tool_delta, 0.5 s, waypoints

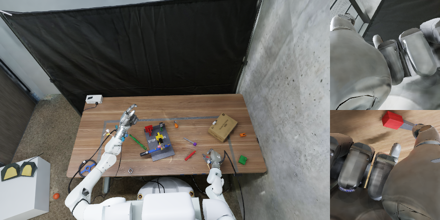R 287 1356 507, -29 91 31, -73 1 -69, 30, tips -42 -145 232, -40 -184 233, -13 -144 130, 6 -146 130, 25 -150 123. L -197 949 652, 74 -66 13, 12 32 94, 40, tips -39 138 236, -38 186 236, -12 143 138, 9 144 134, 28 149 125. Camera 1391, -1 83 56, 100 2 0

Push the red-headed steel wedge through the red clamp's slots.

R498497530500500499499 L500500500500500500503t500500500r500500500l500500500
